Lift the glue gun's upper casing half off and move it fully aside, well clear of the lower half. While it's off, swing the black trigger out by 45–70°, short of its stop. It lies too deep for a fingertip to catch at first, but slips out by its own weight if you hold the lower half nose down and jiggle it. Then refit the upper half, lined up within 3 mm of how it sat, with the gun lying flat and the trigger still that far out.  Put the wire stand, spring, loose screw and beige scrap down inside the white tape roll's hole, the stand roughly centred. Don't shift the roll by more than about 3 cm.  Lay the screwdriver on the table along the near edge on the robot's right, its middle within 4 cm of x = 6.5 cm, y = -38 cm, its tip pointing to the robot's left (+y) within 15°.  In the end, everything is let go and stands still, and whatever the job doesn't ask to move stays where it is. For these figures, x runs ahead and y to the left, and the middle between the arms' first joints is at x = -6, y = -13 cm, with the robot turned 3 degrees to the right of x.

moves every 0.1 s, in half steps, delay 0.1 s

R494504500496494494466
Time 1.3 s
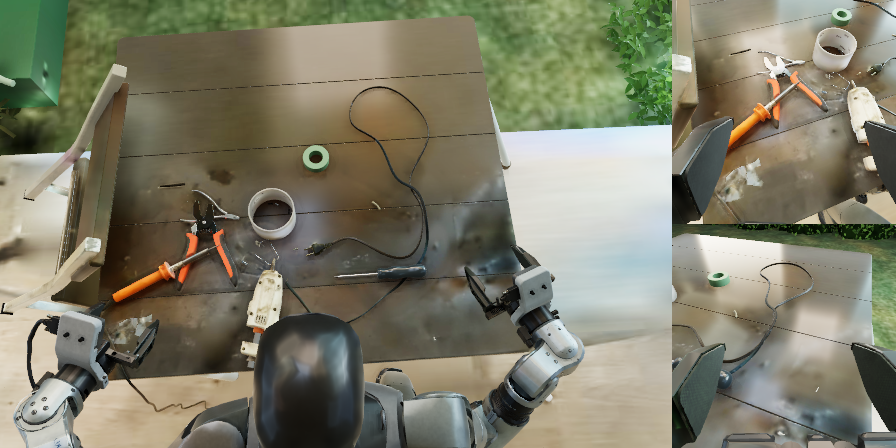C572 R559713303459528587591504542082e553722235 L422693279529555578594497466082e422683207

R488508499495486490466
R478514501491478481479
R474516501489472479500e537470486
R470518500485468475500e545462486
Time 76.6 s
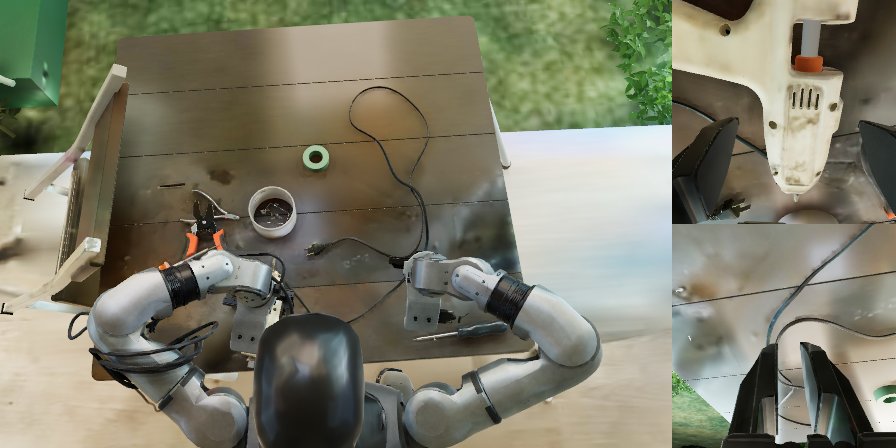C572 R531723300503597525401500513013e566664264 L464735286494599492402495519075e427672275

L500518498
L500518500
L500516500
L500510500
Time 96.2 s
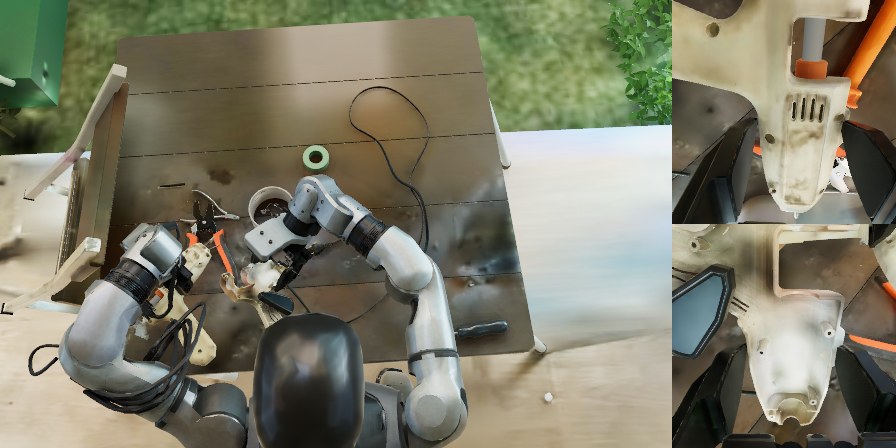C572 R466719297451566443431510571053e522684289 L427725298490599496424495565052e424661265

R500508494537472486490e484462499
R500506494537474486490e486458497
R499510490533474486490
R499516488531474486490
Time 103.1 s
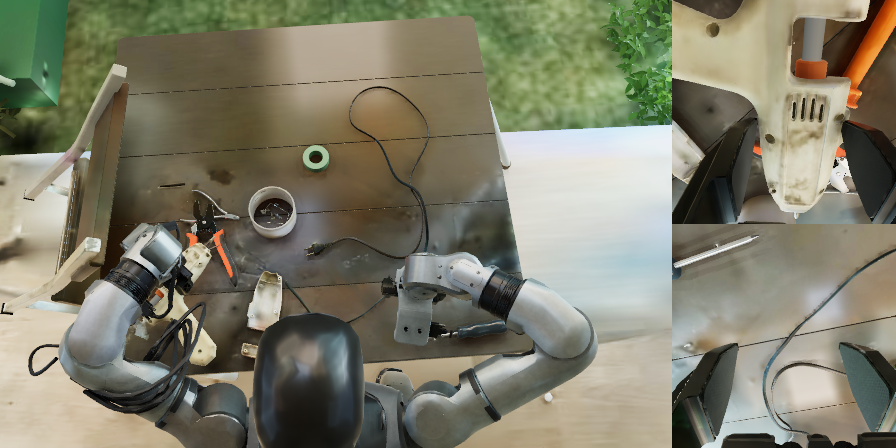C572 R527724290500600502401500517065e564662266 L427725298490599496424495565052e424661265

R516502497
R516500497
R516500497
R514502497
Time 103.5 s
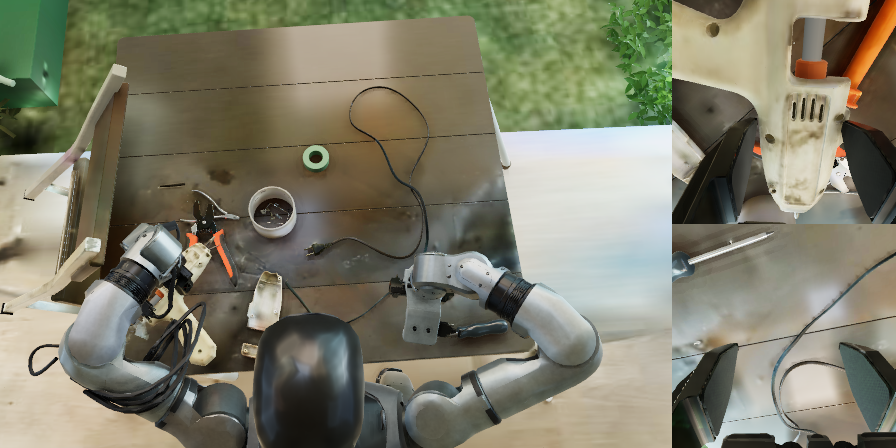C572 R530724290500600502401500517065e565662264 L427725298490599496424495565052e424661265

R508502496
R502502496
R500502496
R500502496
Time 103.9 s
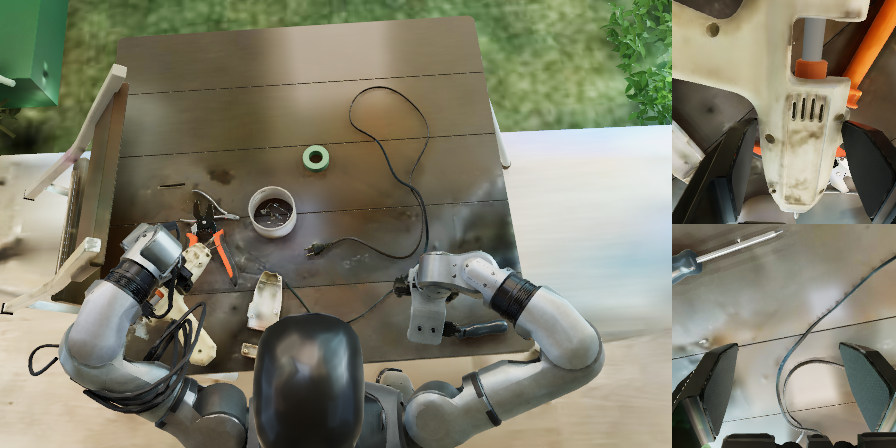C572 R531723290500600502401500517065e566663263 L427725298490599496424495565052e425661265

R500502496
R500502496
R498502496
R498502496
R498502496
R498502496
R498502496
R498502496
R498502496
R498502496 L521502491500492500490
R498502498 L543504484500482500490
L570506474498474498490
L584504470498468496490
L576502472496472494490
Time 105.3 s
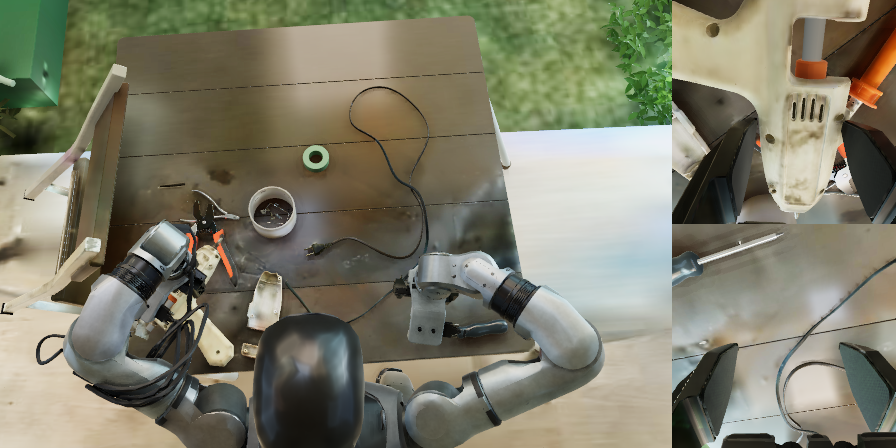C572 R531724289501600501401500516065e566663263 L433726296488599496418493557052e426661267

L578502470496470494490
L576506470498466496490
L576508468496466494490
L574514466496464496490e512496509
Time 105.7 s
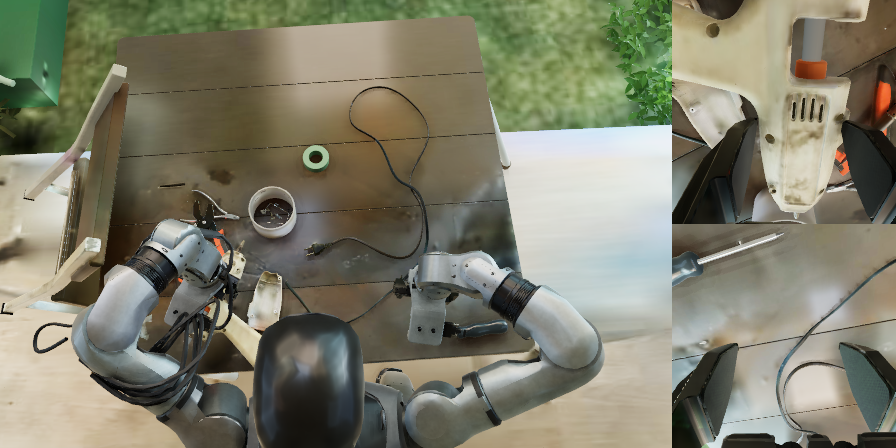C572 R531724289501600501401500516065e566663263 L446726292491599495410494544052e430658269

L572514470496466496490e505506510
L570510472496470496490
L559510479498476496490
L547518482498480498490e501516514
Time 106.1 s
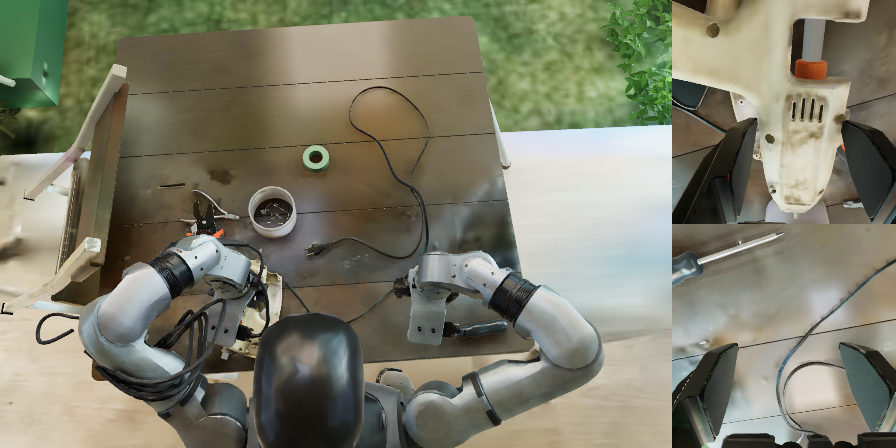C572 R531724289501600501401500516065e566663263 L458729288493599492404495528052e432657271

L537518486500482498490e495524514
L526518491500488496490
L516516499502494498490
L508518498
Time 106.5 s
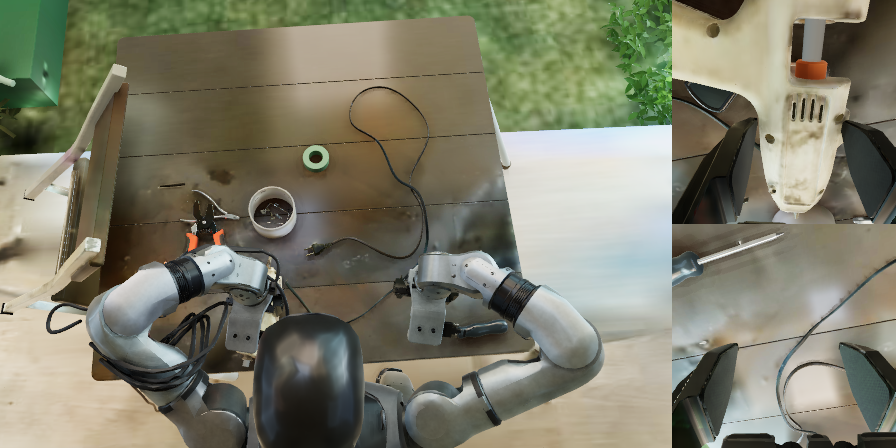C572 R531724289501600501401501516065e566663263 L463732286494599491402496519052e433660274

L504516500
L502514500e490518503
L502514498e488520503
L502512500
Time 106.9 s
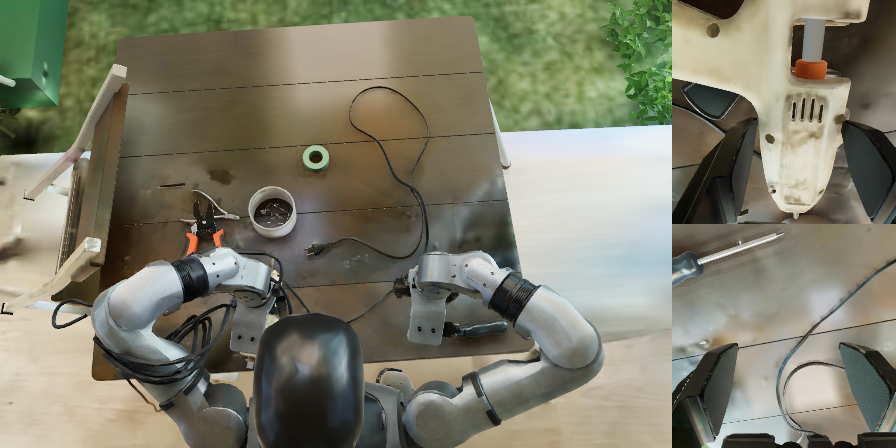C572 R531724289501600501401501516065e566663263 L464735285494599490402496518052e433662275

L504508502
L502506502
L502504500
hold
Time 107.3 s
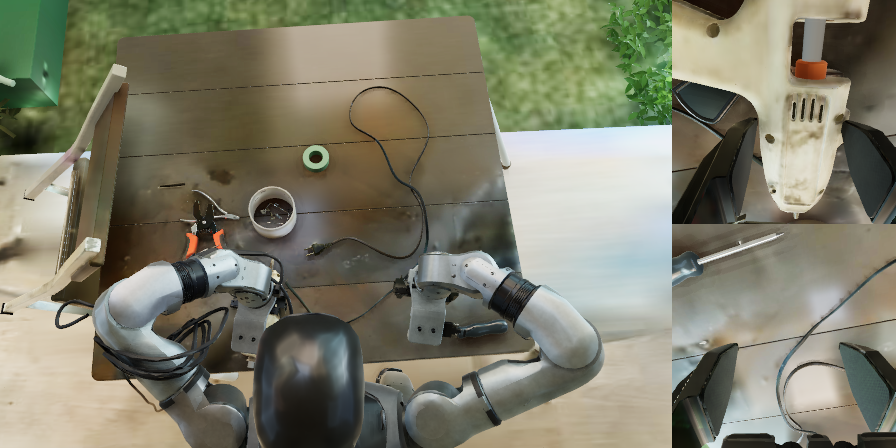C572 R531724289501600501401501516065e566663263 L464737285494599491402495518052e432664276

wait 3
L500502498
L500504498
L500506498
L500506498
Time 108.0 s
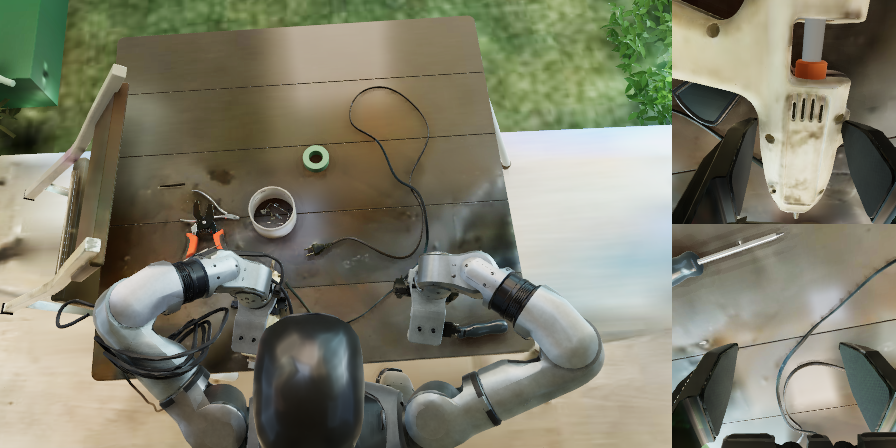C572 R531724289501600501401501516065e566663263 L464738285494599491402496518052e432665276

L500504498
hold
hold
hold
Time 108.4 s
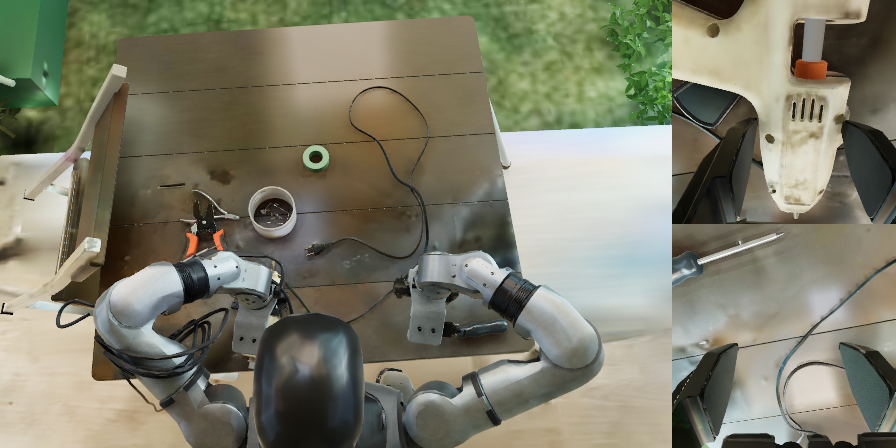C572 R531724289501600501401501516065e566663263 L464738285494599491402496518052e432665276

L500500498500500500515
L500500500500500500515
L500500500500500500513
hold
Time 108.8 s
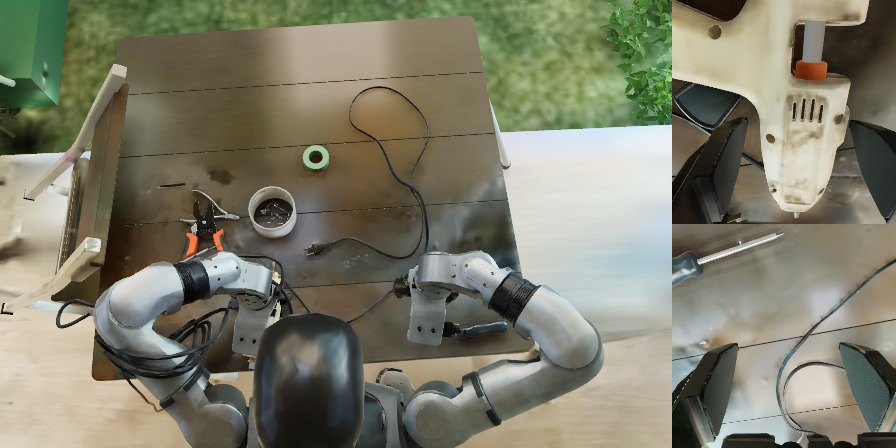C572 R531724289501600501401501516065e566663263 L464738285494599491402496518065e432665276

hold
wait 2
L498488500
L498476500
L490456501500498500500
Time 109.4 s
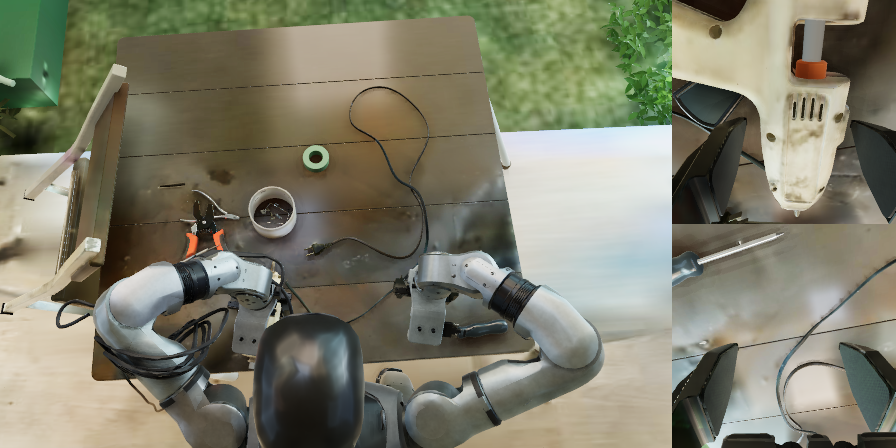C572 R531724289501600501401501516065e566663263 L464737285494599491402496519065e432664276

L484446499498494500500
L460444504498486498500
L440448505496478500500
L444466505496480500500
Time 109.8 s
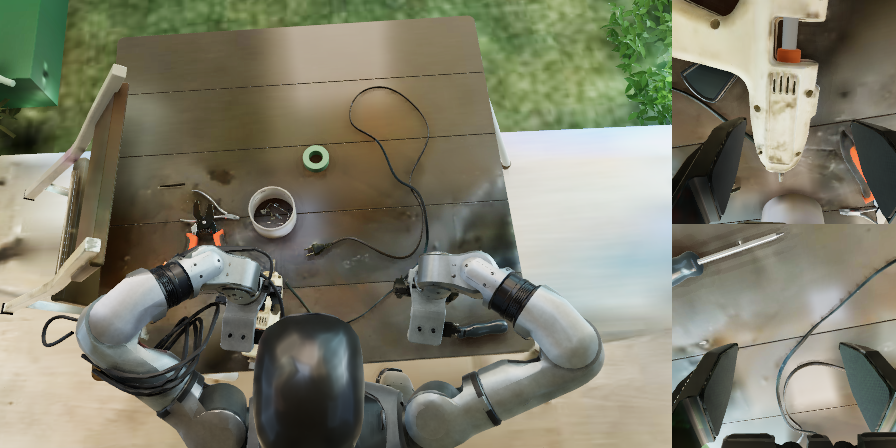C572 R531724289501600501401501516065e566663263 L459728287495600493401496514065e428661270

L460482502496488502500e473518477
L474494501496492500500e481520487
L482492505498494498500
L486490507502494500500
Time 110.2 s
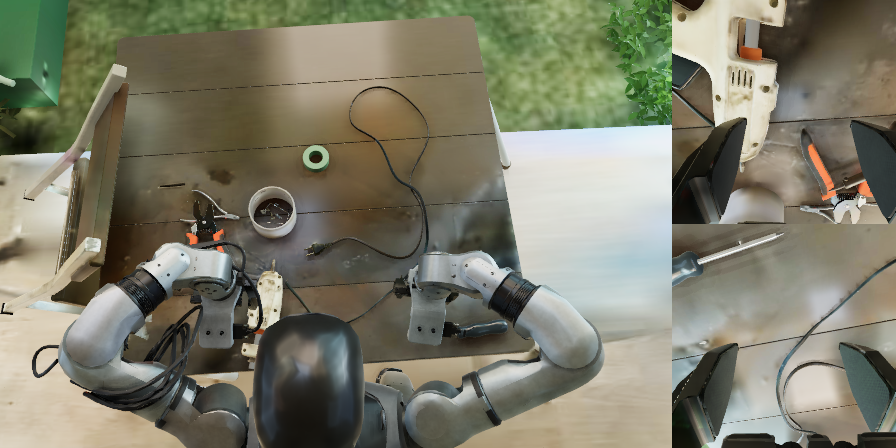C572 R531724289501600501401501516065e566663263 L452725287495599490400496505065e423663265

L486492503500494500500
L486494503500494498500
L488494503498494498500
L492496502
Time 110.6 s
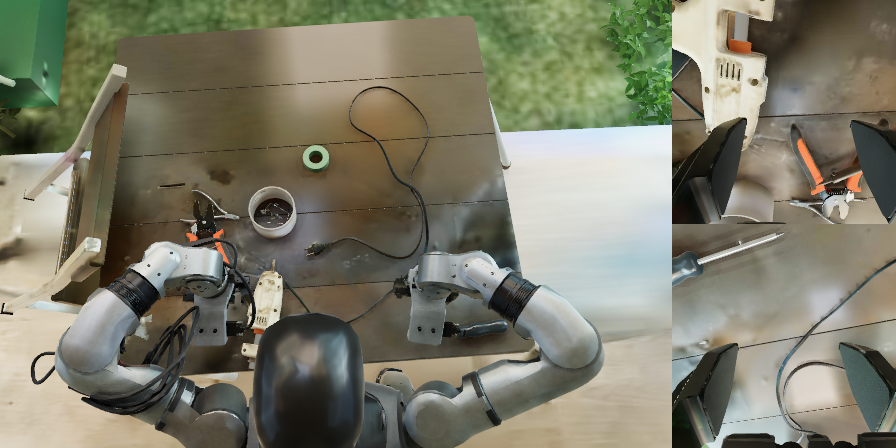C572 R531724289501600501401501516065e566663263 L449724288496599491400496502065e422664263

hold
hold
hold
hold
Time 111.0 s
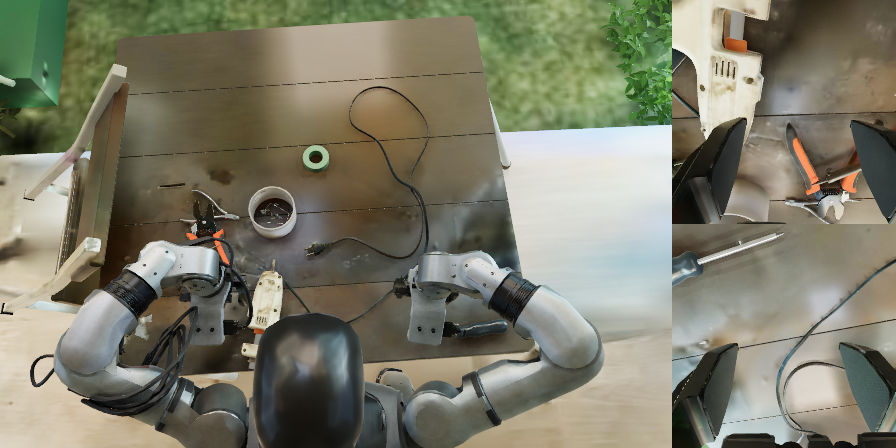C572 R531724289501600501401501516065e566663263 L448724288496599490400496501065e422664263

hold
hold
hold
hold
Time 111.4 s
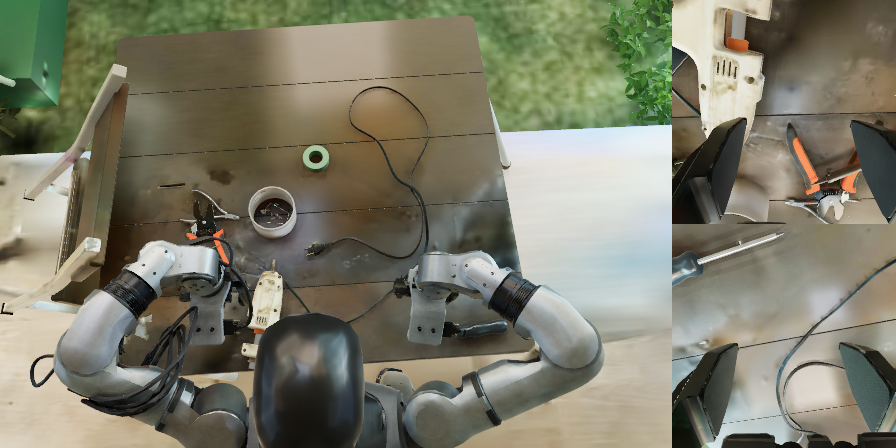C572 R531724289501600501401501516065e566663263 L448724288496599490400496501065e422664263

hold
hold
hold
hold
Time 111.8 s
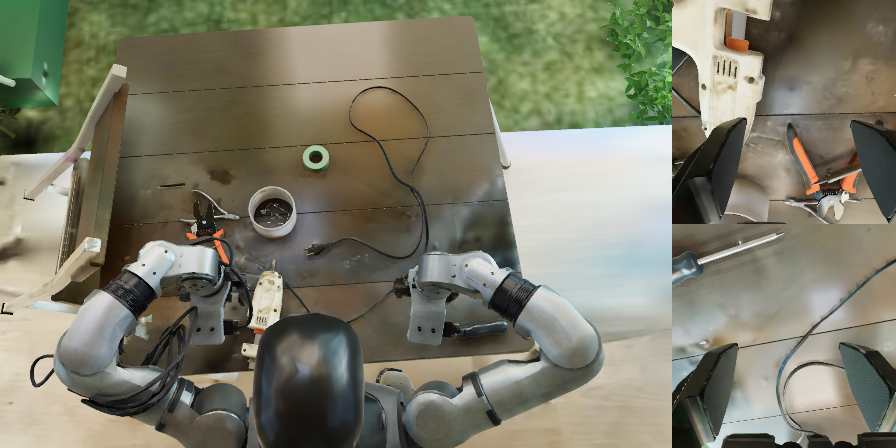C572 R531724289501600501401501516065e566663263 L448724288496599490400497501065e422664263

hold
hold
hold
hold
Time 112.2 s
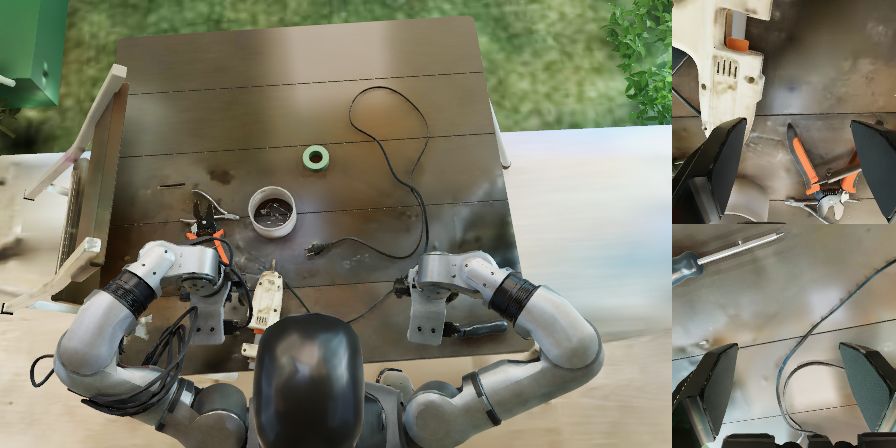C572 R531724289501600501401501516065e566663263 L448724288496599490400497501065e422664263

done
